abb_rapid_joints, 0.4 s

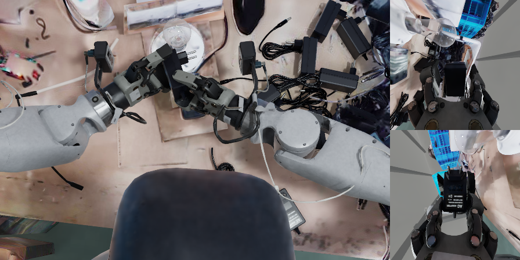R joints -18 -47 -12 -102 72 -12 2, 415 57 196, 40 90 -19, -23 -10 -97, 53. L joints 7 -43 37 -98 -86 -45 4, 461 81 182, 68 -73 -8, 24 11 96, 67. Camera 142 0 1280, 17 2 -99, 10 -100 0
T_ROB_R: MoveAbsJ [-17.9,-46.9,-11.7,-101.7,72.2,-11.6,1.6], vmax, fine, tool0;
T_ROB_R: g_MoveTo 52.6;
T_ROB_L: MoveAbsJ [7.2,-43.3,37.4,-98.3,-85.9,-45.2,3.8], vmax, fine, tool0;
T_ROB_L: g_MoveTo 67.5;

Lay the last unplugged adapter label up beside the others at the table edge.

T_ROB_R: g_MoveTo 11.9;
T_ROB_L: MoveAbsJ [6.8,-39.2,39.0,-101.4,-83.6,-46.1,3.5], vmax, fine, tool0;
T_ROB_L: g_MoveTo 68.3;
